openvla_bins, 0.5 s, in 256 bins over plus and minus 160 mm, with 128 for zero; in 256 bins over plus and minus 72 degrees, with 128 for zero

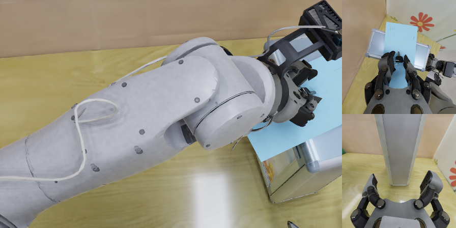R 253 157 878, -26 -91 31, 96 -25 9, 119. L 190 -29 750, 61 -4 79, 51 78 -36, 20. Camera 1023, 0 -32 -95

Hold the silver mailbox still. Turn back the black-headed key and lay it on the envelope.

128 128 128 128 128 128 255 131 128 129 128 127 128 88
